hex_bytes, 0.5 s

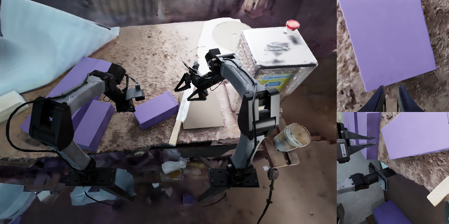R 63 688 481, -80 59 -14, 59 81 6, 98. L -171 778 460, 39 92 2, 28 -10 -96, 15. Camera 885, 0 87 49, 100 1 0

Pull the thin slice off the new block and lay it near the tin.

80B81D8047EE7F7821000A1F7978C2815501550007
